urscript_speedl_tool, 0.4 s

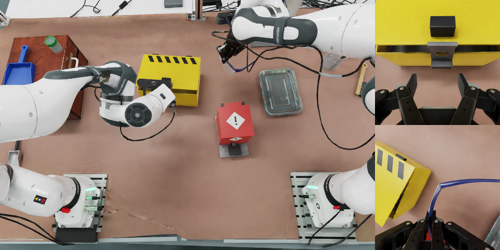R 123 832 575, -25 96 -10, 90 27 35, 8. L -148 858 404, 4 84 54, 100 1 -10, 66. Camera 1038, -4 95 32, 100 5 0

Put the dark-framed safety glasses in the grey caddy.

speedl(in_tool([0.000, 0.000, 0.000, 0.00, 0.00, 0.00]), a=5) # right
rq_move(255) # right
speedl(in_tool([-0.007, 0.000, 0.010, 0.01, 0.03, -0.01]), a=5) # left
rq_move(65) # left
